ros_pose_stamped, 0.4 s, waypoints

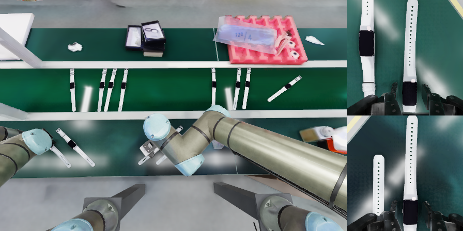R 310 110 18, 0 0 -100, 77 64 0, 43. L 309 654 19, 0 0 -100, -76 65 0, 41. Camera 212 73 712, 32 -2 -95, -2 -100 1
right_pose: {position: {x: 0.3103, y: 0.1103, z: 0.0177}, orientation: {x: -0.423, y: -0.906, z: 0.000, w: 0.001}}
right_gripper: {position: 0.0426}
left_pose: {position: {x: 0.3085, y: 0.6540, z: 0.0190}, orientation: {x: 0.420, y: -0.907, z: 0.000, w: 0.001}}
left_gripper: {position: 0.0415}

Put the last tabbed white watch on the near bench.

right_pose: {position: {x: 0.3103, y: 0.1101, z: 0.0696}, orientation: {x: -0.423, y: -0.906, z: -0.001, w: 0.001}}
right_gripper: {position: 0.0420}
left_pose: {position: {x: 0.3074, y: 0.6534, z: 0.0713}, orientation: {x: 0.420, y: -0.907, z: 0.000, w: 0.001}}
left_gripper: {position: 0.0418}
